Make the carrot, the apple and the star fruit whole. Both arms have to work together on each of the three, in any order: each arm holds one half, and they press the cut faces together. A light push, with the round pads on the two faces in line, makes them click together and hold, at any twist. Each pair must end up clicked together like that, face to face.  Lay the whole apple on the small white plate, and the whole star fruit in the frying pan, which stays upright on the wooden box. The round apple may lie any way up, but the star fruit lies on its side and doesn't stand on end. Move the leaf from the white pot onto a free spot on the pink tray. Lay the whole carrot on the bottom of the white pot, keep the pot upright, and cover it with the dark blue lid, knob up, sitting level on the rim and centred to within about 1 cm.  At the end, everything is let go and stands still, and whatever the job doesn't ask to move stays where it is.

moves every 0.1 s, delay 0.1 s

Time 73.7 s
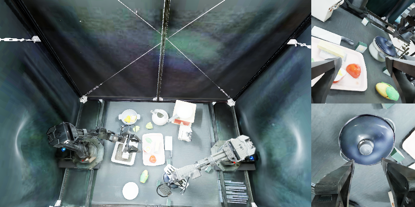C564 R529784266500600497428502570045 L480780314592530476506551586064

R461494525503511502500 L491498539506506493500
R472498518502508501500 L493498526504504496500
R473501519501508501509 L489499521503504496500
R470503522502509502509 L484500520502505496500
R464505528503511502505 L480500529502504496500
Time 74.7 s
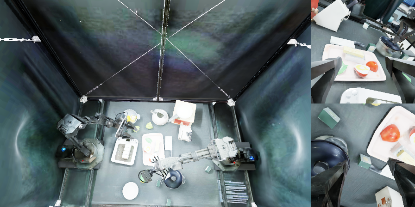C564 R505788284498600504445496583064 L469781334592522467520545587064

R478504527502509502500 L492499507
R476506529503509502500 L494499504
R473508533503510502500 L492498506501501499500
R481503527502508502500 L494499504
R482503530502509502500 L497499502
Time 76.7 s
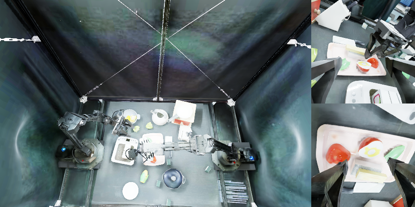C564 R488802310499599512466489593064 L465781337592520465523545586064

R497495505501503502500
R496495505
R497494505
R497494504
R497494504
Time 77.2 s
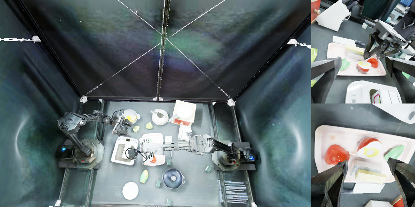C564 R488802310499599512467488594064 L465781337592520466523545587064

R497495504
R498496502
R499497501
hold
hold
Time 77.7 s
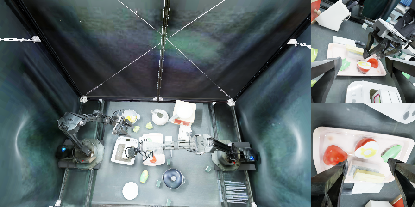C564 R487802311498599512468488594064 L465781337592520466523545587064

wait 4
R500506501
R500513503
R501519503
R503523504
R504524504
R504522504
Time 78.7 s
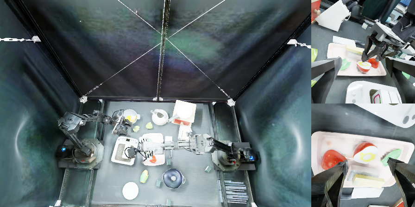C564 R486805312496599512468487594064 L465781337592520466523545587064

R505520503
R506520503500501497500
R506519502500500497500
R505516502
R505515502
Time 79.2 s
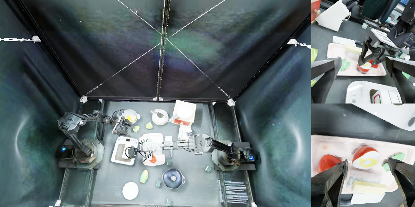C564 R486809312496599512469487594064 L465781337592520466523545587064

R505514502
R505515502
R505514502
R506513501
R506512501
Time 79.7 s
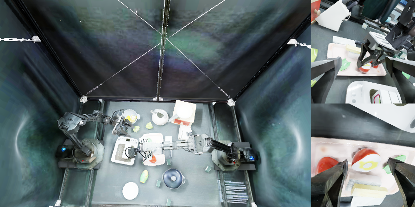C564 R486810313496599512469487594064 L465781337592520466523545587064

R505511501500500497494
R505510501500500498494
R505510502500500498487
R504506501500500498487
R502504501500500499487
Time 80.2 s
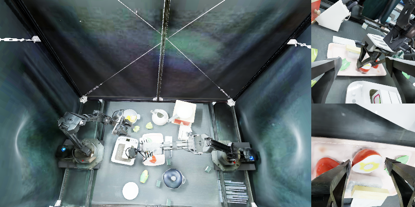C564 R487812313497599512469488594049 L465781337592520466523545587064

R502503501500500499487
R501502500500500499487
R501502501500500499494
R501502500500500499494
R500502500500500500494
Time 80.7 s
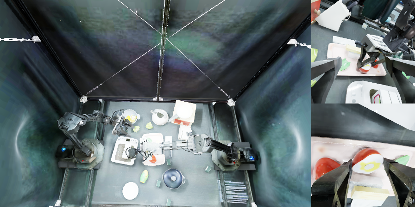C564 R487812313498599512469488594048 L465781337592520466523545587064

R501502500500500500504
hold
R501502501
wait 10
R501493500 L505500496500502498500
R500485500 L510501491501504497500
R500471500500496501500 L518503482502508494500
R499458500501493502500 L524505475503510492500
R494457499501493505500 L519504480502508493500
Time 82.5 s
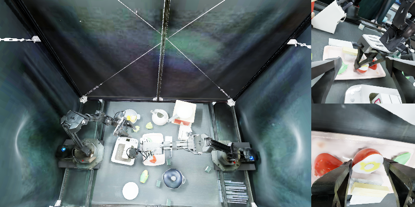C564 R489810313501599513465489593048 L470782332590516460531540586064

R493454498501490507500 L520505477502507493500
R494455497501487507500 L521505477503507493500
R496458496501488507500 L520506475502507494500
R498462495501488506500 L518505479501506496500
R498465495501489506500 L515504484501504497500
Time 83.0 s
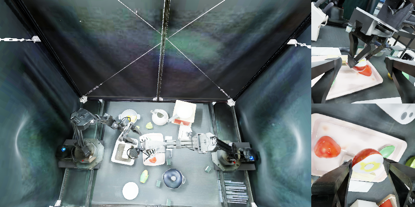C564 R489799314495599513451486586048 L478784323587509451543534583064

R498467494501489506500 L514502487501502497500
R498472494501492505500 L510502490
R498474493501493505500 L508502492
R498476493501493504500 L506501494500501499500
R498476493501493505500 L506501494
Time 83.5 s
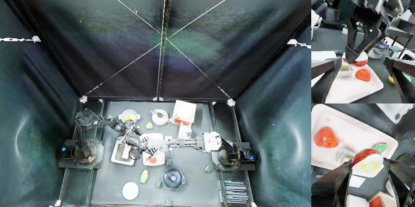C564 R490793314491599514442483580048 L482784319586508450545533583064

R498477492501494505500 L506501493
R498479492501495504500 L504502494
R498479492501495504500 L502502496
R498479492500495504500 L501502498
R498481493500496504500 L501501498
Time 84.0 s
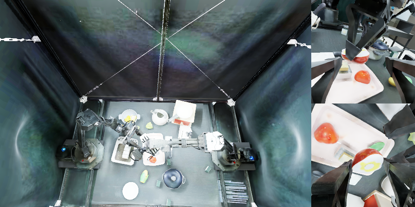C564 R490790314489598515438481576048 L483784318586507449546532583064

R498482492500497504500 L501501499
R497484493500498504500 L501501499
R497485493500498504500 L501501498
R497485492500498503500
R497484493500498503500
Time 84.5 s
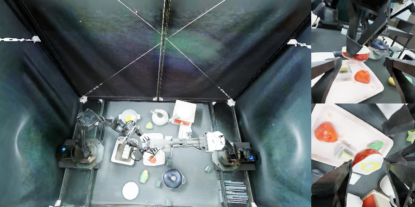C564 R490789314488598515437481575048 L483785318586507449546532583064

R497488493500498503500
R497492496
R498496499
hold
hold
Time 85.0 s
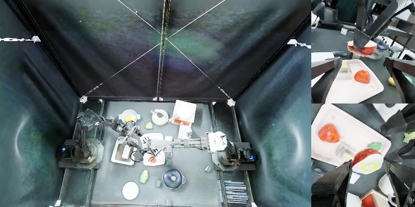C564 R490786312485598515436479574048 L483785318586507449546532583065

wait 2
L507502495500502499500
L514502492500503498500
L513501491500503498500
L512500492
L510499493
L510500494
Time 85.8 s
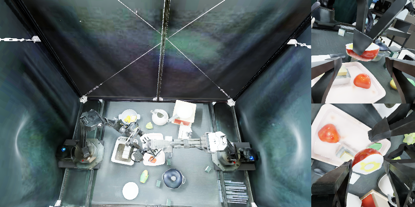C564 R490786312485598515436479574048 L488785315585506447549531581065

L509500494
L507500496
L506500497
L506499496
L506500496
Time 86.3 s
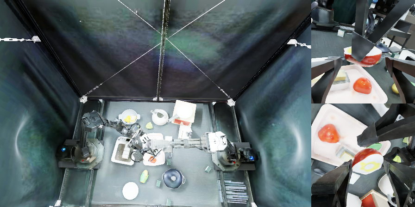C564 R490786312485598515436479574048 L491786313584506447549531581065

L505500496
L503500498
hold
L501499500500500500494
L500500500500500500494
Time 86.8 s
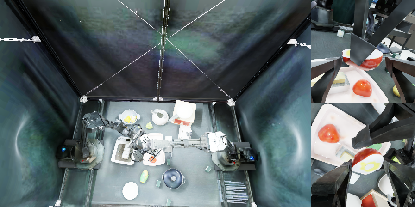C564 R490786312485598515436479574048 L493786312584506447549531582063

L500499500500500500487
L500499500500500500487
L500499500500500500487
L500500499500501500487
R501501501 L500500500500500500487
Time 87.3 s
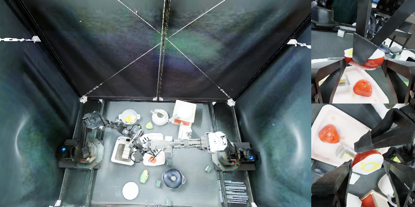C564 R490785312485598515436479574048 L493786312585506447549531582049

R501500502 L500500499500501500494
L500499499500501500494
L500499499500501500494
L500500500500500500504
hold
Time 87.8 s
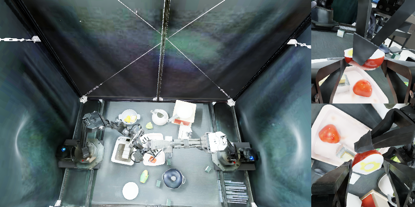C564 R490785312485598515436479574048 L493786312584506447549531581049

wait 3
R500500500500500500515
R500500500500500500515
R500500500500500500510
hold
hold
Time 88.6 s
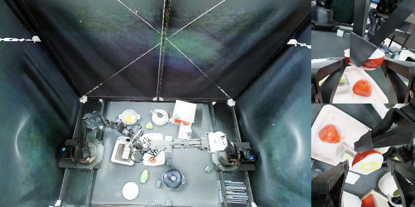C564 R490785312485598515436479574061 L493786312584506446550531581049

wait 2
R501492498
R503483496
R506476485499497498500 L501499501502499500500
R508471475499493498500 L503498502504497499500
R506478474499492498500 L503498503505497499500
R507489466499487497500 L505497505509495499500
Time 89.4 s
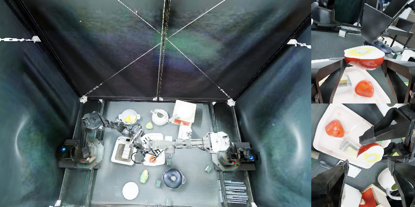C564 R493777307487598514432481571061 L494786313585507449548528583049

R509499462499483496500 L507497506513494499500
R508502469499487496500 L506497505510495499500
R509508470498486495500 L505496505512493499500
R510512471498483494500 L507494509515491499500
R511517472498480493500 L507492511518490499500
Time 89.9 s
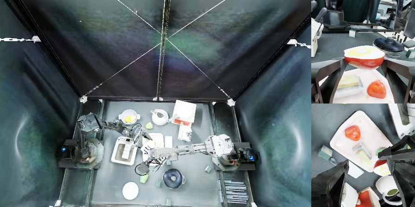C564 R496777295489599509417486554061 L497784316590515459539512591049

R510519472497479493500 L506492513519489500500
R508523479497479493500 L503491514519488501500
R506527486497479493500 L502491514519488501500
R505534494497479493500 L499491514518488502500
R505540499496480492500 L497491515518488503500
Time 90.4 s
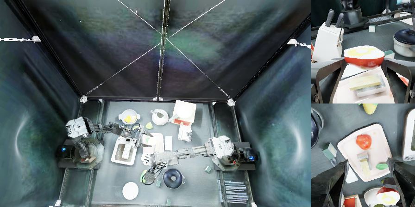C564 R498783288493600503403493523061 L498780321595525481524484596049

R503543505496481493500 L492490515517488505500
R502544513496482493500 L489491514517488506500
R502541518497486493500 L484493513516488508500
R502538518497488494500 L480494511515489510504
R502531514498492495500 L472497507514490513500
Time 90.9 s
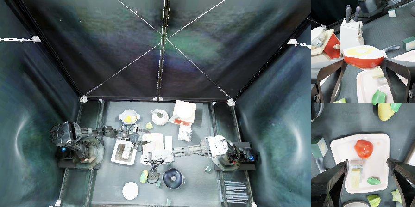C564 R498796292499600498400499495061 L493776327593536505510459591048

R503527511498494495500 L466500503512491515500
R504520505499497496500 L461504496509494516500
R504516502499499496500 L460508490505497516500
R505512500500500497500 L467509489502499514500
R505512500500500497500 L468512486500502514500
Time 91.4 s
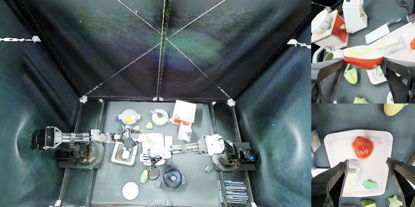C564 R498800295500600497401500490061 L477776325583552518514448584048

R505511500500501497500 L467514482500504514500
R505510500500501496500 L467513479500505514500
R505509500500500497500 L468513477500507513500
R503505500 L472513478499508512500
R501503500 L476512481498507510500
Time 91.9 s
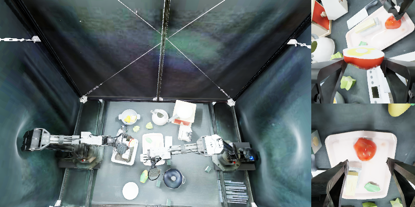C564 R499802295503600497401502490061 L464779316574566511530452582047

L484510486498505507500
L487508488498504506500
L488508489499505506500
L490507490499504505500
L492506492499503505500
